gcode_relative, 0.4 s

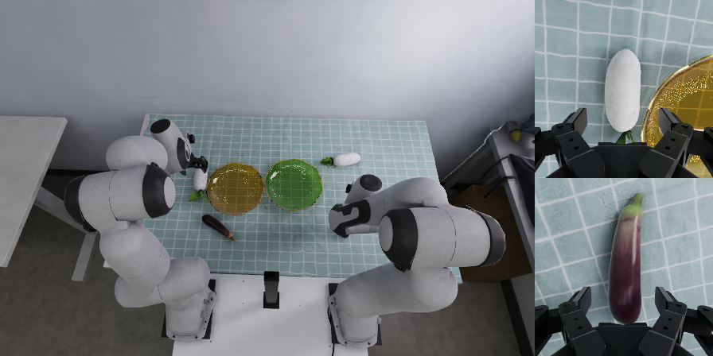R 294 -296 56, -4 1 -100, -25 -97 0, 71. L 480 334 101, 1 -13 -99, 10 -99 13, 79. Camera -133 -1 1255, 46 2 -89, 3 -100 -1

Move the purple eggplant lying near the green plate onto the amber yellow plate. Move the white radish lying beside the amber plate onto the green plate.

T1 G91 G1 X-1.3 Y-0.2 Z-22.5 A0.0 B0.0 C0.0 S71.0
T2 G91 G1 X35.9 Y3.7 Z-19.6 A-0.2 B-0.3 C-1.5 S78.9
